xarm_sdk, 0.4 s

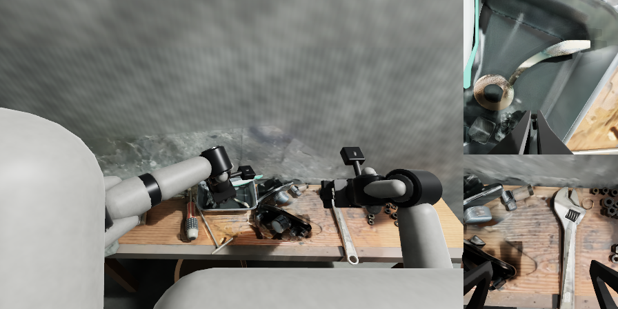R 418 -222 156, 53 3 -85, 3 -100 -1, 89. L 475 90 42, 5 -13 -99, -91 -41 0, 6. Base. Camera 64 60 671, 70 1 -71, 0 -100 -1
right.set_servo_cartesian([418.0, -222.0, 155.6, -179.4, -31.8, 1.6])
right.set_gripper_position(844)
left.set_servo_cartesian([475.3, 89.6, 42.4, 179.8, -7.8, -65.9])
left.set_gripper_position(53)
base.move(0.0, 0.0, 0.0)

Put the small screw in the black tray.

right.set_servo_cartesian([418.0, -222.0, 155.4, -179.4, -31.9, 1.6])
left.set_servo_cartesian([476.5, 89.3, 29.9, 179.5, -7.8, -65.8])
left.set_gripper_position(0)
